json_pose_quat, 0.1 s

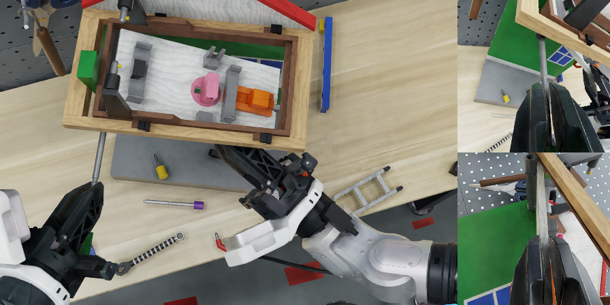R 287 23 209, 75 59 30, -12 -32 94, 7. L 256 154 239, 74 -53 -42, -30 -81 50, 6. Camera 116 59 791, 26 -6 -96, -24 -97 0
{"right": {"position": [0.287, 0.023, 0.209], "rotation": [0.286, 0.305, 0.509, 0.752], "gripper": 0.007}, "left": {"position": [0.256, 0.154, 0.239], "rotation": [0.305, 0.843, -0.016, 0.443], "gripper": 0.006}}

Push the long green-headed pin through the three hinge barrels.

{"right": {"position": [0.287, 0.023, 0.208], "gripper": 0.000}, "left": {"position": [0.258, 0.153, 0.239], "rotation": [0.302, 0.842, -0.019, 0.446], "gripper": 0.000}}
